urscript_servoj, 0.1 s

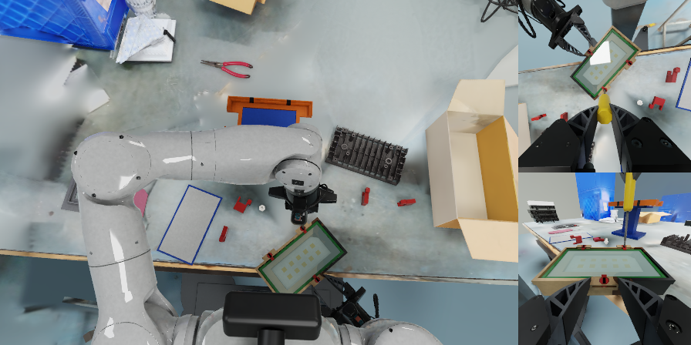R joints -2 18 -95 -127 4 -35 -29, 113 -148 42, 70 62 -34, 66 -75 0, 42. L joints -21 -76 15 -101 -24 -16 -71, 280 -78 196, -18 -13 -97, 8 99 -15, 22. Camera 99 18 1038, 31 2 -95, 5 -100 0
servoj([-0.0362, 0.3120, -1.6533, -2.2146, 0.0736, -0.6139, -0.5098]) # right
rq_move(136) # right
servoj([-0.3660, -1.3278, 0.2592, -1.7611, -0.4247, -0.2723, -1.2327]) # left
rq_move(193) # left

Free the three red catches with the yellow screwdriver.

rq_move(255) # right
servoj([-0.3698, -1.3292, 0.2634, -1.7621, -0.4254, -0.2723, -1.2296]) # left
rq_move(255) # left
